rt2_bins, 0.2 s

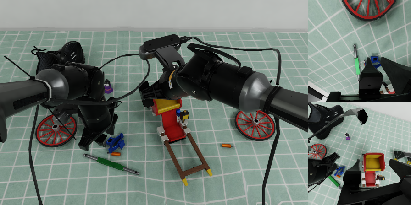R 416 21 132, 56 22 -80, 36 -93 -1, 91. L 339 172 36, 2 -5 -100, 92 -40 4, 30. Camera 12 52 577, 63 -1 -77, -1 -100 1

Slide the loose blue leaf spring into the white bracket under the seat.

0 130 129 125 128 128 128 19 127 128 124 128 128 128 178
